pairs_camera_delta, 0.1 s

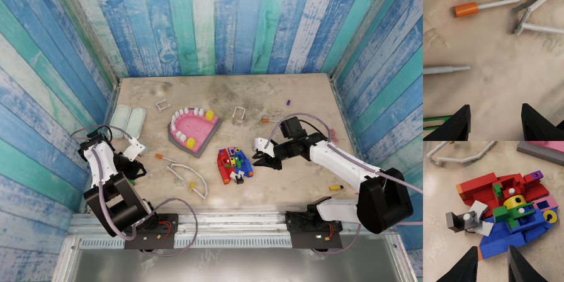R 169 75 893, -70 33 63, 6 -86 51, 26. L -277 114 902, 35 33 87, 80 38 -47, 44. Camera 924, -2 -50 -86

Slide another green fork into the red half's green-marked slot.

R: position x=+0 y=+0 z=+0 grip=-1 | L: position x=-23 y=+2 z=-11 rotation rx=+12.7 ry=+1.1 rz=+2.9 grip=+1
